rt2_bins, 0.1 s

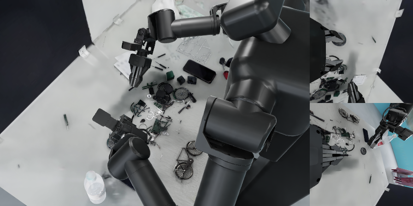R 442 -56 104, -9 75 -65, 97 -8 -22, 10. L 395 161 106, 56 -34 -76, -9 -93 35, 62. Camera 28 559 1071, 25 -49 -84, -89 -46 0

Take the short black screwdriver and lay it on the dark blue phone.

0 124 131 133 138 135 121 248 126 125 133 115 125 126 115
